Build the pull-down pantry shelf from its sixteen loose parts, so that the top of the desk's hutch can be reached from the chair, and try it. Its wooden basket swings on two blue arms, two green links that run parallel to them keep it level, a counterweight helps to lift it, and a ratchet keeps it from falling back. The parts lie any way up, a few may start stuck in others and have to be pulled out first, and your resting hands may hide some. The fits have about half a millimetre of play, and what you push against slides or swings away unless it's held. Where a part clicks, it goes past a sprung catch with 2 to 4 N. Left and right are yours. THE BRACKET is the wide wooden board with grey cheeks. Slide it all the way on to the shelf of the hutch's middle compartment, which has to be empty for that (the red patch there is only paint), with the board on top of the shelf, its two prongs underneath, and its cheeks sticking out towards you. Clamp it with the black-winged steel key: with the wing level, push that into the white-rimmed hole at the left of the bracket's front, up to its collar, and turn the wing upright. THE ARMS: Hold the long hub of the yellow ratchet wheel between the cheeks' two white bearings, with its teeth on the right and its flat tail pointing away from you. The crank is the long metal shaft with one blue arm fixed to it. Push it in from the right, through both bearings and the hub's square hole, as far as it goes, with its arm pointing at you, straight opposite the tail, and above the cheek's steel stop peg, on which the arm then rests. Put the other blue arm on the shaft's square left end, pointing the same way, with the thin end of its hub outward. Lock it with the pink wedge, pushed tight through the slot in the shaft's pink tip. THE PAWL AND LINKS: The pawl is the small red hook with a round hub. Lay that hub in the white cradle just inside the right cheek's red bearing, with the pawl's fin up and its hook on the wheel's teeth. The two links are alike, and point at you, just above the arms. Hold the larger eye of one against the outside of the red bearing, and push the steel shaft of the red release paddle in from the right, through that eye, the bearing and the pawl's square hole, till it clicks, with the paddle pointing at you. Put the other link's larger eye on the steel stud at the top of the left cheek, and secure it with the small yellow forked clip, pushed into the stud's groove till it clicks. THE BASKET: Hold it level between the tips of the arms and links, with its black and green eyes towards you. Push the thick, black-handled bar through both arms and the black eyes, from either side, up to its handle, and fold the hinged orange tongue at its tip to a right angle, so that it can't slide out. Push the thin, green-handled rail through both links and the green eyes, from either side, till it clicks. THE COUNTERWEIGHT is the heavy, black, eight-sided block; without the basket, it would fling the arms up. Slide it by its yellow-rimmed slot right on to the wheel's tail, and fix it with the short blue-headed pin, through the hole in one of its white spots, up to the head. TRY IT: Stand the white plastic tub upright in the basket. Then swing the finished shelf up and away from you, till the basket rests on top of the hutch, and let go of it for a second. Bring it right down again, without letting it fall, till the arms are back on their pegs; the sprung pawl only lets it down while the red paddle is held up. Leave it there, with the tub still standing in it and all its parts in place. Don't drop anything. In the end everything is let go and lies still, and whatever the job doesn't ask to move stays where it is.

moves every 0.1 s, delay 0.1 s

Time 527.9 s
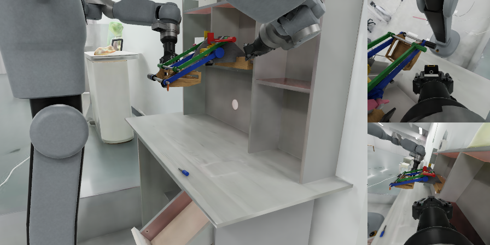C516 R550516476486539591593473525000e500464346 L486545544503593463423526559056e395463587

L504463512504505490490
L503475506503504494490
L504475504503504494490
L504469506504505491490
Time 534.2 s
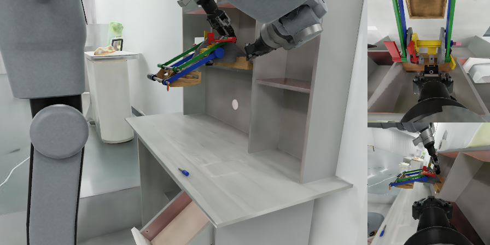C516 R550516476486539591593473525000e500464346 L549500538558577525459501591056e429431569

L495503499
L494504498
L495503499
L495503499
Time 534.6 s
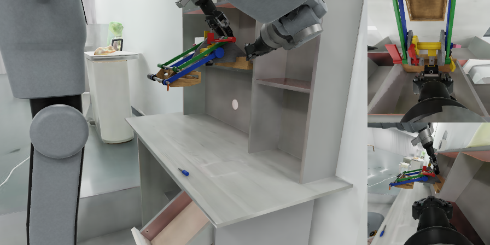C516 R550516476486539591593473525000e500464346 L547501537558577525459501591056e429431569

L494503499
L495503499
L495503499
L494503498
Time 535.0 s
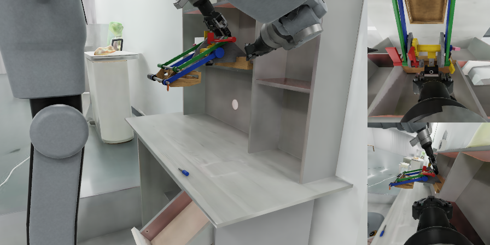C516 R550516476486539591593473525000e500464346 L546502537559577525459501591056e428432569

L495503498
L495503498
L494503498
L495503499
